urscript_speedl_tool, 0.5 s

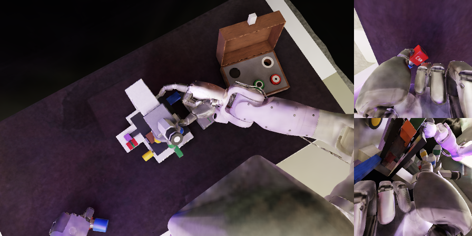R -15 802 191, -85 26 -46, 46 -7 -88, 88, tips -68 -43 199, -68 -145 199, -28 -76 100, -9 -79 93, 10 -87 83. L -289 901 -141, -26 97 3, 13 1 99, 34, tips -51 75 197, -50 119 198, -23 75 103, -3 77 97, 16 85 87. Camera 952, 0 98 20, 100 0 0

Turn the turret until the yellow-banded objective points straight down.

speedl(in_tool([-0.010, 0.035, -0.005, 0.00, 0.00, 0.00]), a=5) # right
rq_move(11) # right
set_thumb([0.000, 0.000, 0.000]) # right
set_index([0.000, 0.000, 0.000]) # right
set_middle([0.000, 0.000, 0.000]) # right
set_ring([0.000, 0.000, 0.000]) # right
set_little([0.000, 0.000, 0.000]) # right
speedl(in_tool([0.000, 0.000, 0.000, 0.00, 0.00, 0.00]), a=5) # left
rq_move(203) # left
set_thumb([0.000, 0.000, 0.000]) # left
set_index([0.000, 0.000, 0.000]) # left
set_middle([0.000, 0.000, 0.000]) # left
set_ring([0.000, 0.000, 0.000]) # left
set_little([0.000, 0.000, 0.000]) # left
